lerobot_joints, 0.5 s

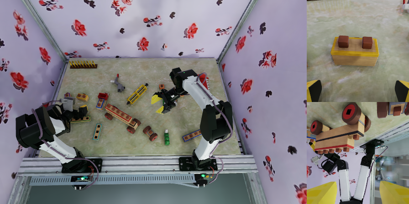R joints 18 101 84 -77 -55 79, 251 -79 187, -30 76 -57, -91 -41 -7, 48. L joints 31 100 22 44 40 21, 347 387 27, 87 -23 -44, -24 -97 4, 83. Camera -121 -44 912, 48 -3 -88, -2 -100 2
{"right_j1.pos": 17.9, "right_j2.pos": 101.1, "right_j3.pos": 83.5, "right_j4.pos": -77.3, "right_j5.pos": -54.8, "right_j6.pos": 78.7, "right_grip.pos": 51, "left_j1.pos": 30.7, "left_j2.pos": 100.3, "left_j3.pos": 22.0, "left_j4.pos": 43.6, "left_j5.pos": 40.2, "left_j6.pos": 21.3, "left_grip.pos": 90}

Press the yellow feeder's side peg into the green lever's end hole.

{"right_j1.pos": 17.9, "right_j2.pos": 101.1, "right_j3.pos": 83.5, "right_j4.pos": -77.3, "right_j5.pos": -54.8, "right_j6.pos": 78.7, "right_grip.pos": 51, "left_j1.pos": 30.7, "left_j2.pos": 99.8, "left_j3.pos": 22.0, "left_j4.pos": 47.7, "left_j5.pos": 41.6, "left_j6.pos": 20.9, "left_grip.pos": 90}
